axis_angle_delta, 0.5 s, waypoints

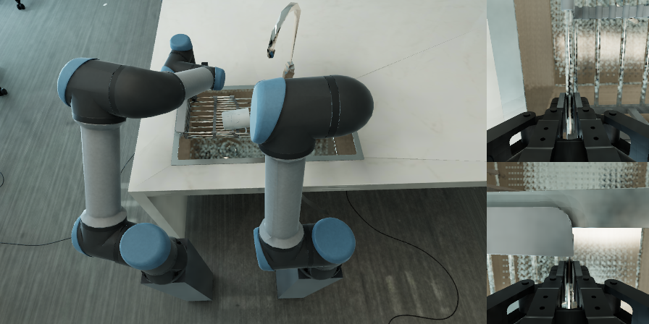R 503 -94 -8, 13 0 -99, -99 1 -13, 7. L 692 192 5, 1 0 -100, -100 1 -1, 7. Camera -192 -20 989, 49 0 -87, -3 -100 -2

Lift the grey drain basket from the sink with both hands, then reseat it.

right position: -0.3 0.1 -0.4; rotation: 0.14 0.68 0.72 0.7; gripper: 2.6
left position: -0.3 0.0 -0.8; rotation: 0.20 0.98 -0.02 0.9; gripper: 2.4
